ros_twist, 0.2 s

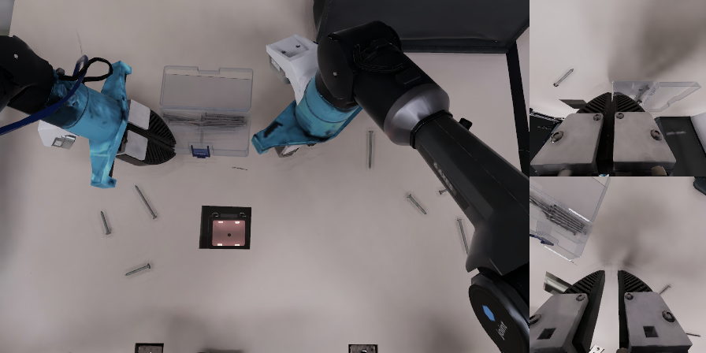R 354 -68 34, 2 18 -98, 47 -87 -15, 21. L 349 121 27, -4 -52 -85, 100 -4 -1, 2. Camera 119 -29 692, 27 1 -96, 0 -100 -1

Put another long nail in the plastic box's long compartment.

right_twist: {linear: {x: 0.002, y: -0.109, z: -0.006}, angular: {x: -0.19, y: 0.16, z: -0.66}}
right_gripper: {position: 0.021}
left_twist: {linear: {x: 0.000, y: 0.000, z: 0.000}, angular: {x: 0.00, y: 0.00, z: 0.00}}
left_gripper: {position: 0.000}
